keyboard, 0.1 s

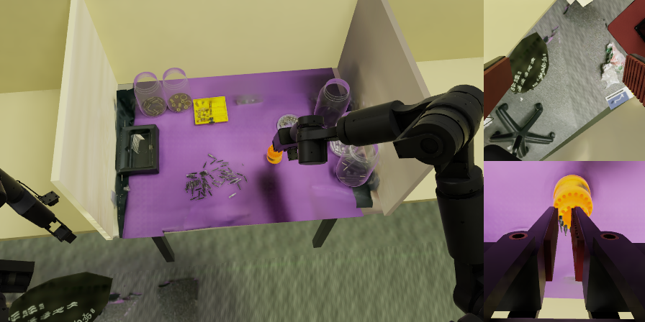R 126 1045 639, -7 92 38, -98 -1 -18, 11. L -467 967 347, 4 100 2, 79 -2 -62, 86. Camera 1155, 0 87 49, 100 0 0

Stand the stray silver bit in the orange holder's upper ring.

R> d1 f2 s2 k1 e3 j1
